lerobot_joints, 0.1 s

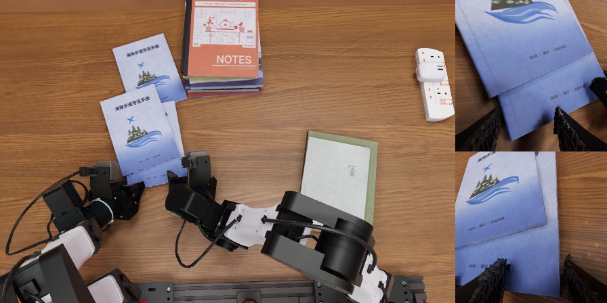R joints 64 119 52 24 27 49, 275 139 22, 70 42 -58, 23 -90 -37, 44. L joints 26 79 11 10 41 15, 250 251 22, 65 -41 -64, -16 -90 41, 43. Camera 32 35 897, 32 -1 -95, -3 -100 0
{"right_j1.pos": 64.4, "right_j2.pos": 119.3, "right_j3.pos": 51.7, "right_j4.pos": 24.2, "right_j5.pos": 26.7, "right_j6.pos": 49.4, "right_grip.pos": 49, "left_j1.pos": 26.3, "left_j2.pos": 79.4, "left_j3.pos": 11.2, "left_j4.pos": 9.7, "left_j5.pos": 41.3, "left_j6.pos": 15.1, "left_grip.pos": 48}

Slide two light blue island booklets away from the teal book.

{"right_j1.pos": 64.5, "right_j2.pos": 115.6, "right_j3.pos": 47.4, "right_j4.pos": 24.4, "right_j5.pos": 26.6, "right_j6.pos": 49.4, "right_grip.pos": 48, "left_j1.pos": 31.2, "left_j2.pos": 78.1, "left_j3.pos": 11.5, "left_j4.pos": 9.5, "left_j5.pos": 45.0, "left_j6.pos": 21.8, "left_grip.pos": 48}
